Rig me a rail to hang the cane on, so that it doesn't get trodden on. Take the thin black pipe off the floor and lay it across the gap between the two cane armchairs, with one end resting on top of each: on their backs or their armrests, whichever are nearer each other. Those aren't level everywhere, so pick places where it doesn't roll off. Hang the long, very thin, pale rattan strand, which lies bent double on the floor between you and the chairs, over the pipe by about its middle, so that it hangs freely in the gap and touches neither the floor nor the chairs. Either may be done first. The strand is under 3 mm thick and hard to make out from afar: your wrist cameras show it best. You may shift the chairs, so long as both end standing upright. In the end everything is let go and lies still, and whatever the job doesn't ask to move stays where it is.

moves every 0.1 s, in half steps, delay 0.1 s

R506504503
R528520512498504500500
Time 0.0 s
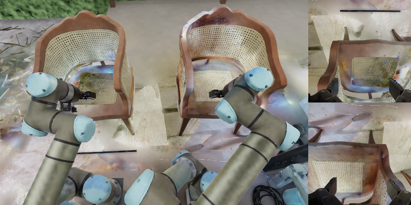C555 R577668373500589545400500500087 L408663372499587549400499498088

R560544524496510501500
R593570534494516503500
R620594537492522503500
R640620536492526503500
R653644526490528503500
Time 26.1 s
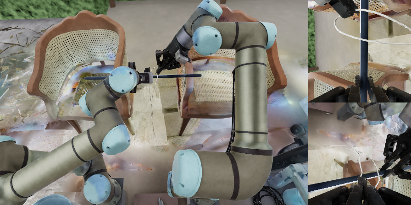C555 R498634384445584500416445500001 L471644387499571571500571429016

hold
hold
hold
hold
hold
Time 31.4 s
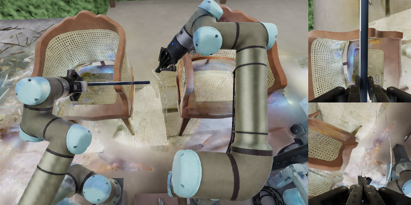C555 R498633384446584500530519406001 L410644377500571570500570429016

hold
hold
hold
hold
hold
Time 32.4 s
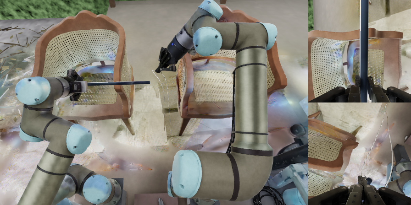C555 R498634384446584500529519406001 L410644377500571570500570429016

hold
hold
hold
hold
hold
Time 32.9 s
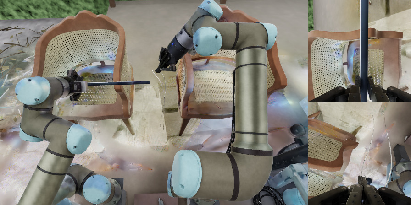C555 R498634384446584500529519406001 L410644377500571570500570429016

hold
hold
hold
hold
hold
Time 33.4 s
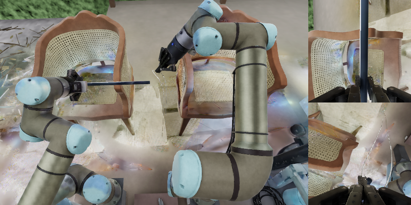C555 R498634384446584500529519406001 L410644377500571570500570429016

hold
hold
hold
hold
hold
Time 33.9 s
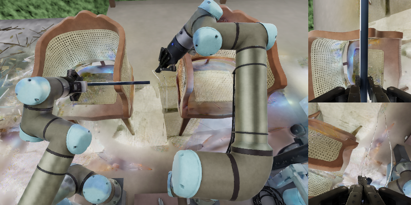C555 R498634384446584500529519406001 L410644377500571570500570429016

hold
hold
hold
hold
hold
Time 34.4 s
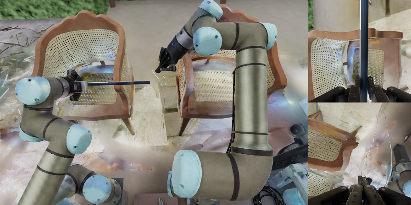C555 R498634384446584500529519406001 L410644377500571570500570429016

hold
L506500503
L530504510498498498490
L561510518494498497490
L596514526490498497490
L622512524490498499490
